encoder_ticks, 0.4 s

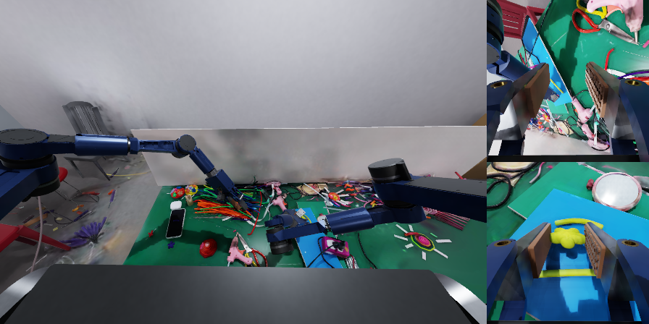R joints -41 89 -73 -155 -102 -31, 414 -307 50, 42 -61 -67, -82 -57 0, 32. L joints 13 62 -71 42 -54 -3, 362 8 227, -31 -60 -74, 35 65 -67, 36. Torso joints 122. Base. Camera 16 -1 794, 74 0 -67, 1 -100 1
1584,3055,1217,287,888,1700,32,2192,2756,1237,2523,1433,2015,36,122,0,0,2048

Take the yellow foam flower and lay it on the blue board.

1583,3055,1218,283,893,1700,42,2187,2751,1231,2522,1432,2010,36,122,0,0,2048
